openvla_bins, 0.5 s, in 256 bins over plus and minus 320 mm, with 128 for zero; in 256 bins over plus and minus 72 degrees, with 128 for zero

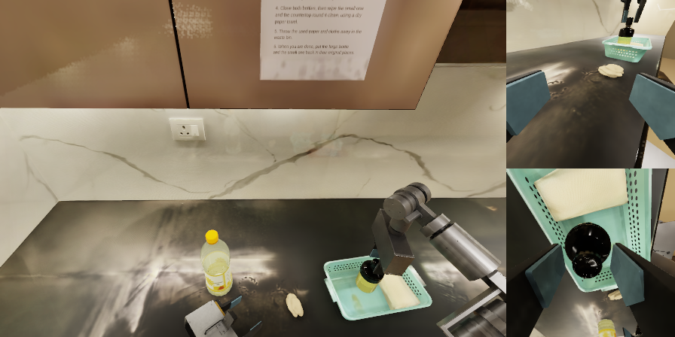R 370 280 717, 0 79 61, -18 60 -78, 48. L -17 402 668, 74 -18 65, 64 47 -61, 82. Base. Camera 794, 0 -79 -61

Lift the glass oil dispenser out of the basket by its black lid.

128 130 129 128 127 127 0 128 128 128 128 128 128 255 128 128 128
